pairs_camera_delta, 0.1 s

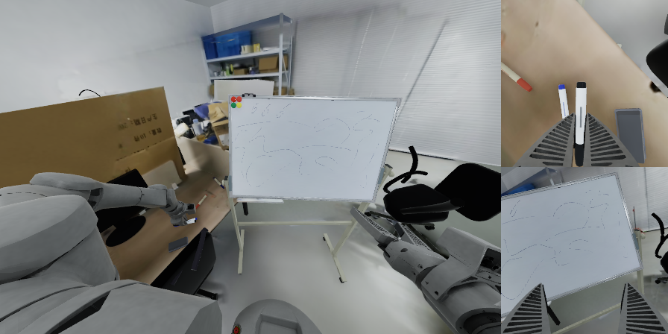R 367 152 422, 17 -27 95, 94 33 -8, 119. L -400 340 890, -7 62 78, 22 77 -59, 14. Base. Head 12 36. Camera 675, -8 -81 -58

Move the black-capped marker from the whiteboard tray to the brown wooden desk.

R: position x=+0 y=+0 z=+0 rotation rx=-0.1 ry=+0.0 rz=+0.0 | L: position x=-11 y=+5 z=+4 rotation rx=+1.3 ry=-1.1 rz=-1.9 grip=-6 | base forward=+0 left=+0 turn_left=+0.0
